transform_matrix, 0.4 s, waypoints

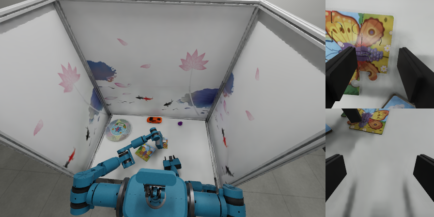R 374 -73 60, 76 19 -63, 25 -97 1, 72. L 500 5 43, 3 -26 -96, -100 -9 0, 44. Camera -83 -29 1294, 65 4 -76, 8 -100 1
right matrix: 0.604 0.249 0.757 0.374 0.161 -0.969 0.189 -0.073 0.780 0.008 -0.625 0.060; gripper: 0.072
left matrix: 0.086 -0.996 0.026 0.500 -0.960 -0.090 -0.265 0.005 0.266 -0.002 -0.964 0.043; gripper: 0.044

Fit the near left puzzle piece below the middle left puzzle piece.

right matrix: 0.606 0.247 0.756 0.374 0.159 -0.969 0.189 -0.073 0.779 0.006 -0.627 0.059
left matrix: 0.273 -0.959 0.077 0.493 -0.925 -0.284 -0.253 0.042 0.264 -0.002 -0.964 0.044
